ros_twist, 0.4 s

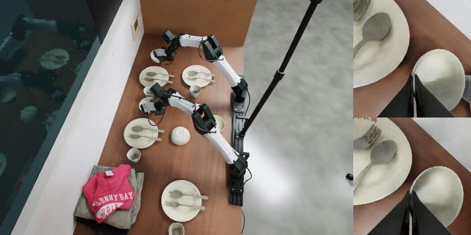R 555 -476 56, 55 8 -83, 50 -83 25, 7. L 533 -50 45, 53 4 -85, 48 -84 26, 7. Camera 255 695 1252, 8 -52 -85, -99 -16 0

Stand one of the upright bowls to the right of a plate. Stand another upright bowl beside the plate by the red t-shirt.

right_twist: {linear: {x: -0.010, y: 0.002, z: -0.030}, angular: {x: 0.01, y: 0.05, z: -0.02}}
right_gripper: {position: 0.000}
left_twist: {linear: {x: 0.000, y: 0.000, z: -0.002}, angular: {x: 0.01, y: 0.01, z: -0.01}}
left_gripper: {position: 0.000}
